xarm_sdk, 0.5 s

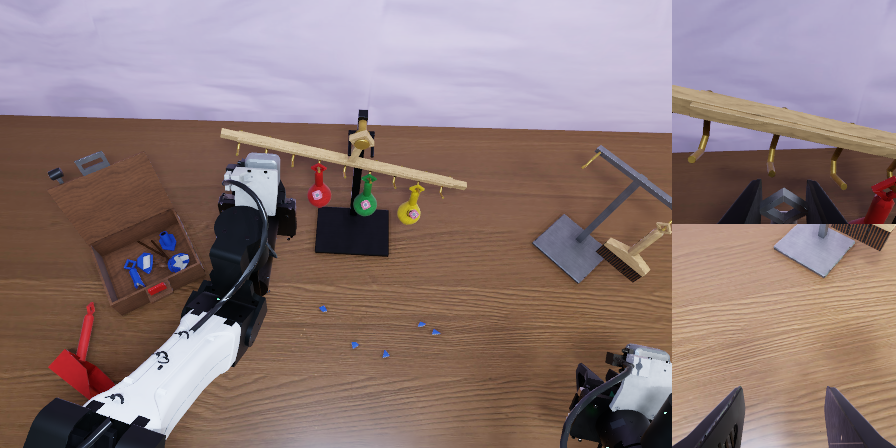R 203 -299 185, 77 -15 -62, -19 -98 0, 38. L 473 154 250, 99 -5 -14, -5 -100 -1, 24. Camera 66 59 849, 47 -1 -88, 1 -100 2
right.set_servo_cartesian([203.2, -299.3, 184.9, 179.8, -51.5, -11.0])
right.set_gripper_position(333)
left.set_servo_cartesian([472.7, 154.2, 250.2, -173.9, -81.9, -8.9])
left.set_gripper_position(212)

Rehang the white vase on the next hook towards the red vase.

right.set_servo_cartesian([203.2, -299.3, 184.8, 179.7, -51.5, -10.8])
right.set_gripper_position(335)
left.set_servo_cartesian([484.2, 158.0, 251.2, -180.4, -82.8, -1.5])
left.set_gripper_position(159)
